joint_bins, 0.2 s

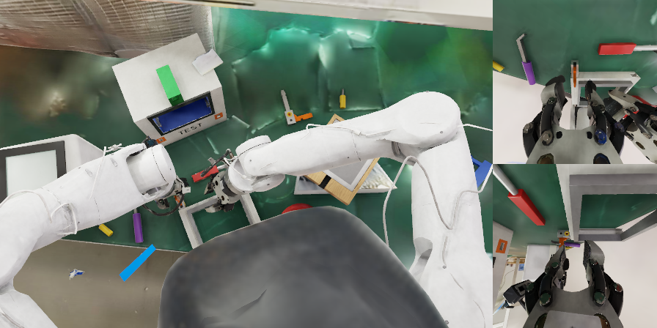R joints -6 -61 -23 -101 153 12 -32, 311 41 84, -2 53 -85, -100 -6 -2, 33. L joints -20 -70 47 -96 -73 40 -22, 356 126 93, -5 -1 -100, 6 -100 1, 35. Camera 179 -8 1038, 19 -7 -98, -34 -94 0

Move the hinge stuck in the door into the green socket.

126 125 128 131 130 126 128 68 125 125 132 128 125 125 129 72
